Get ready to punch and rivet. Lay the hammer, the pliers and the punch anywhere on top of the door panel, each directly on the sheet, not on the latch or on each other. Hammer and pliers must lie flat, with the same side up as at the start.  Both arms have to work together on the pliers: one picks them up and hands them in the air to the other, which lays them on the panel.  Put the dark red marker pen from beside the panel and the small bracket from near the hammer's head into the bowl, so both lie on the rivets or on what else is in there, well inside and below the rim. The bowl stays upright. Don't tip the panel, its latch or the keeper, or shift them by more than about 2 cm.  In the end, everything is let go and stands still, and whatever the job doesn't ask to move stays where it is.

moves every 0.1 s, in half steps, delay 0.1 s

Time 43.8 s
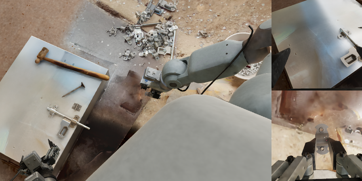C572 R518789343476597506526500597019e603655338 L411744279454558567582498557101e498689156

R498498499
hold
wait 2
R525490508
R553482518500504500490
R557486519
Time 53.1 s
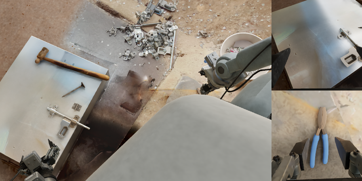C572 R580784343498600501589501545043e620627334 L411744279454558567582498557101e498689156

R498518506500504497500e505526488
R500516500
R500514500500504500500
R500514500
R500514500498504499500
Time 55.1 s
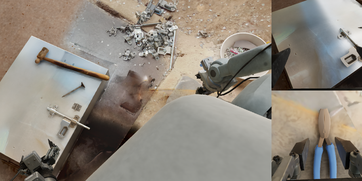C572 R579797343499600500593501536043e619641332 L411744279454558567582498557101e498689156

R505512497
R505506497498502499460
R504502495500500500460
R503500497500500500469
R501500498500500500480
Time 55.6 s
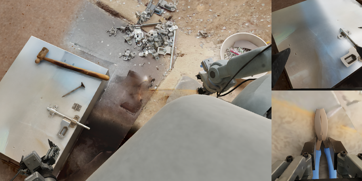C572 R579800343499600501594500535021e618642331 L411744279454558567582498557101e498689156

R501500498500500500480
R503500497500500500480
R501484498
R501468498
R498448499
R494434498
R493456499
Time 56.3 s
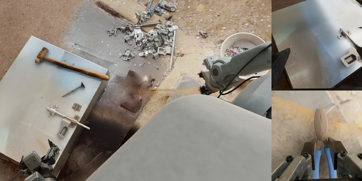C572 R581792343500600501594500534021e620637332 L411744279454558567582498557101e498689156

R491486498
R494500495
R496500499
hold
hold
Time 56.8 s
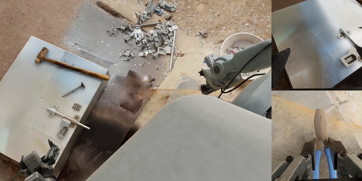C572 R580788343500600501594500535021e620632333 L411744279454558567582498557101e498689156

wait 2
R474484494500504500490 L519498505500508500481
R451466487500510500490 L541496511497514500480
R450470492500506503490 L535496508497512500486
R452470491500506503490 L538496511498514499500e463484469
R451464487500510500490 L546496510498518499500e456482463
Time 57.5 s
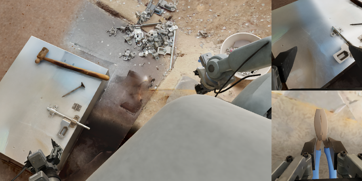C572 R573784341500600500596500530021e620631333 L417743281460559570586499551082e496687153

R435458487500510503490 L555494515497520500500
R432458487500510503490 L557494516497520500500
R435460487500510500490 L555494515497520500500
R431462486500510503490 L555494512498518499500
R428464484500510503490 L557494513498520499500
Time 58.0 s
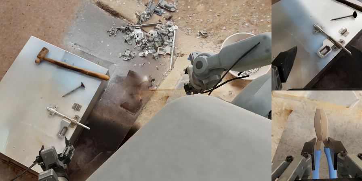C572 R559774337501600500598499520021e619632334 L430742284472561574593500536082e488684147

R432466485502510501490 L554494514497520500500e462488483
R428466484500510503490 L551494514497520500500e459490487
R428468484500510503490 L552492515497520500500
R426472485500510503490 L554494514497520500500
R428472484500512503490 L555492515500520500500
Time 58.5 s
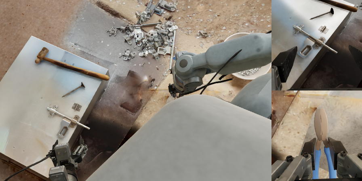C572 R542766333500600500600500510021e616640334 L443741287485563576598500519082e480682144

R428474486502512501490e478558492 L552494515498518499500
R426478485502510501490e472564492 L552494515497518500500
R426480482500510503490 L552492515499520502500e458498504
R428482484500510503490 L554492514498520499500e455498504
R425482487500512503490 L554494514497520500500
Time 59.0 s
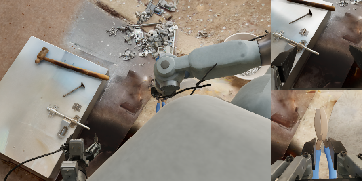C572 R525761328500600501600500499021e609654334 L456740291498564577600500502082e473682145

R425484487499512502490 L555492515497520500500
R428488489502512501490 L554498517498520499500
R427490488502512501490 L551502520500520500500
R429492485500510500490e432530519 L551508517497518500500
R428492486500510500490e427520525 L540516515497514500500
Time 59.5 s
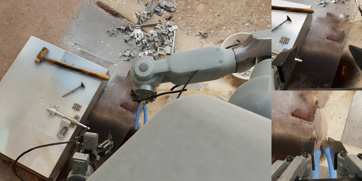C572 R506757323500600500599500488021e596667334 L470739295512566574599500485082e466684149

R429492488503510500490 L530520517500510500500
R432494485500512500490 L526524516498508499500
R432494485500512500490 L520526514e488512521
R434492489500510500490e425500524 L510524513e489508517
R441494490500508500490e432486532 L508522509499502502500
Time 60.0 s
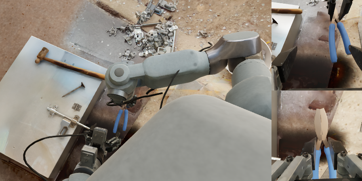C572 R489755318500600500598500478021e578674336 L476744299517566573597499478082e463687154

R456496502503506500490 L506516508
R479498500 L505520509
L504526511
Re489470525 L504526511
Re487464531 L502514507
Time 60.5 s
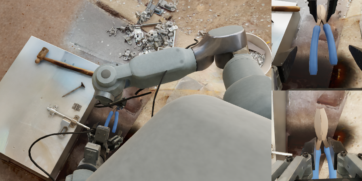C572 R482754317500600499597500475021e569672340 L478750301518567572597499477082e463689157

R499500510 L502512504
L502512507
L502516507
Re488468524 L502514507
Re488466527 L502514507
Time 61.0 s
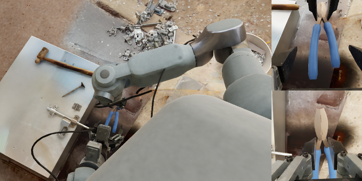C572 R482754317500600500597500475021e568669343 L478753302518567572597499477082e463690158

R501500508 L502512507
L500506503
hold
hold
hold
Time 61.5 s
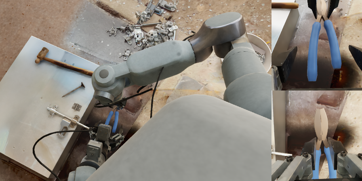C572 R482754318500600500597500475021e567665345 L478755303518567572597499477082e464690159

hold
hold
hold
hold
L500504500500502500478
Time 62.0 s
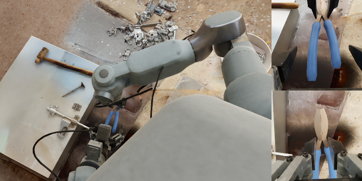C572 R482754318500600500597500475021e567665346 L478755303518567572597499477082e464690159

L500506500500502500478
L498506499500500500460
L500504497500500500460
L500504497500500500460
L500504497500500500460
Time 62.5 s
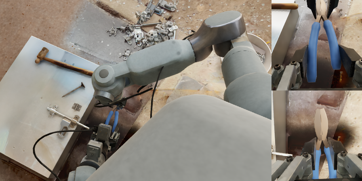C572 R482754318500600500597500475021e567665346 L478755303518566573597499476047e463690160

L500504497498500499460
L500502497497500500460
hold
hold
hold
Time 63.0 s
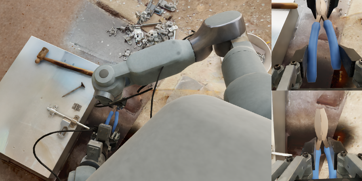C572 R482754318500600500597500475021e567665346 L479755303518567572597499476047e463691160

hold
R499500502502500501528
R499500502502500501528
R501500498500500500524
R503500497498500499508 L502494504
L502494504
L502496504
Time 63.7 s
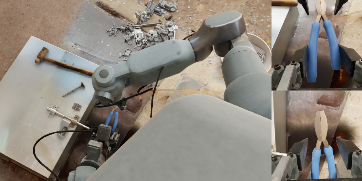C572 R481754318499600500597501475047e567665346 L478756303518568571597499476047e463690159

L500496503
L500496503
R504482517 L487498476503496500490
R509466536 L473500448501492498490
R504466535 L473508446497492500490
R508474538 L457504474499492502490
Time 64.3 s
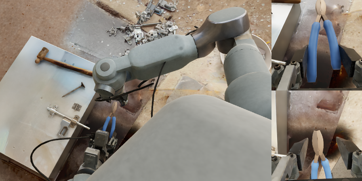C572 R483750322500600500597500475047e569662347 L475756297516567573598499479047e463687154

R512476544 L437504491500492500490
R514474558e523464516 L419508494500492500490
R508484540e513472513 L441508495499494502490
R508492543 L443508496500494503490
R514498548 L436508499500492500490
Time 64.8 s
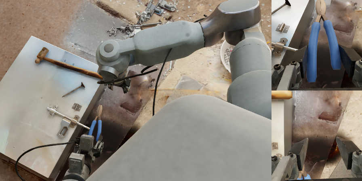C572 R485745333500600500597500475047e573656350 L462757295512567574599499485047e461685152

R516496565 L417512496499490502490
R510496547 L442508498499494502490
R503498521 L443508496499494502490
L433508499500492500490
L416510497499490502490
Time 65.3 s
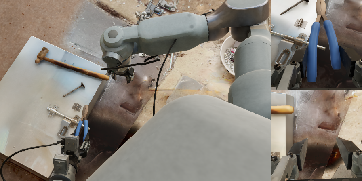C572 R488744342500600500597500475047e577653351 L448758295508566574600499491047e458685153

L440508497499494502490
L443506496499494502490
L433508496500492500490
L416508497500490500490
L439508495499492502490e478496508
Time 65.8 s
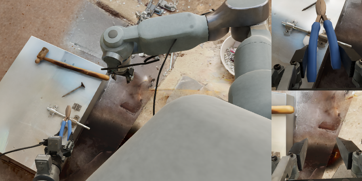C572 R488744342500600500597500475047e577653351 L432760294503566575600499497047e455685155

L441506495499494502490e478496508
L436510496500494500490
L419510497500490500490
L439506495499492502490
L440506497499494502490
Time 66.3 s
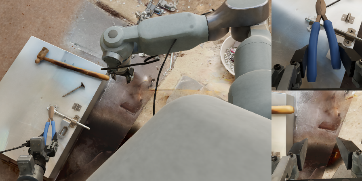C572 R488744342500600500597500475047e577653351 L416761294498566575600499504047e450685158

L433508496500492500490
L414508496499490502490
L440506497499494502490
L443506496500494500490
L433512496498492499490
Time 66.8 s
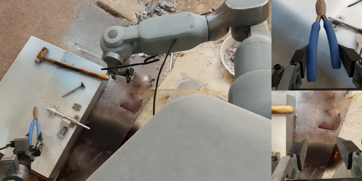C572 R488744342500600500597500475047e577653351 L402763294494567574600499509047e446685162

L417512496500490500490
L442506498500492500490
L453522494500494500490
L456532497500494500490
L455536494
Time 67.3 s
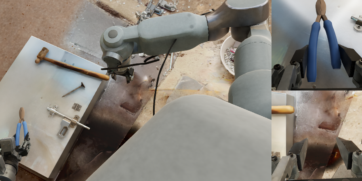C572 R488744342500600500597500475047e577653351 L388766294490566574599499514047e443686167

L469526497
L478524498
L487526497
L493526496
L491520498
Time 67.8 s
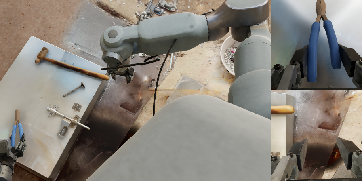C572 R488744342500600500597500475047e577653351 L382772293489567574599500516047e441687171

L491516498
L493516499
L494516498
L494516498
L494510498498498499526
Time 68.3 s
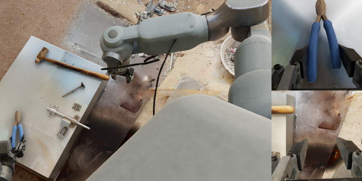C572 R488744342500600500597500475047e577653351 L380776293489567574599500516047e441688174

L498506499498498499526
L500502500500498500522
L500504497500500500507
L500504497
L498506496
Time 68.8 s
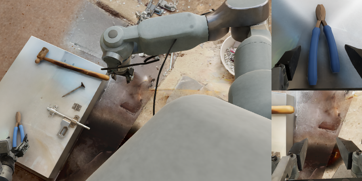C572 R488744342500600500597500475047e577653351 L380776294488566574599500516071e441688174

L498504496
hold
hold
L502480488
L504456480
L502432473
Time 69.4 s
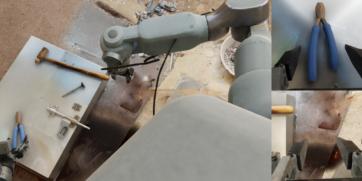C572 R488744342500600500597500475047e577653351 L380775292489567573599499516071e441687172

L503418471
L506414468
L507414470
L506446484
L501480498
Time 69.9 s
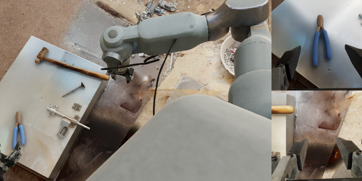C572 R488744342500600500597500475047e577653351 L381757284489567573599499516071e441680159

hold
hold
hold
hold
hold
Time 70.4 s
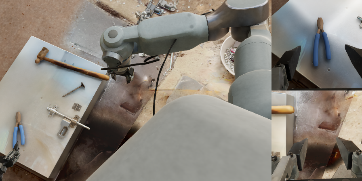C572 R488744342500600500597500475047e577653351 L381755284488567574599500516071e441680158

hold
hold
hold
hold
hold
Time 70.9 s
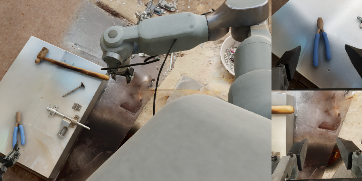C572 R488744342500600500597500475047e577653351 L381755284488567574599499516071e441680158

hold
hold
hold
hold
hold
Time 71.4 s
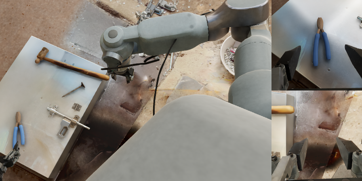C572 R488744342500600500597500475047e577653351 L381755284488567574599499516071e441680158

done
